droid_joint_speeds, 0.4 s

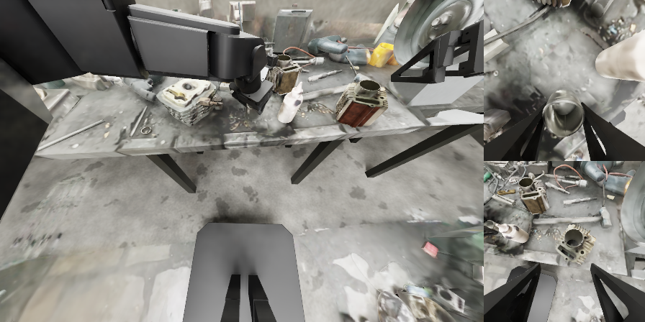R joints -73 77 59 -124 -87 -31 67, 520 -327 183, 62 17 -77, 26 -97 0, 79. L joints 91 -18 -100 99 98 41 -59, 580 -7 43, 23 -19 -95, -63 -77 0, 51. Torso joints 100. Base. Camera 215 24 333, 50 1 -87, 2 -100 1

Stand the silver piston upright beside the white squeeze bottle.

[0.00, 0.00, 0.00, 0.00, 0.00, 0.00, 0.00, 0.20, -0.02, 0.00, -0.01, 0.00, -0.02, -0.01, 0.00, 0.59, 0.000, 0.000, 0.000, 0.000]
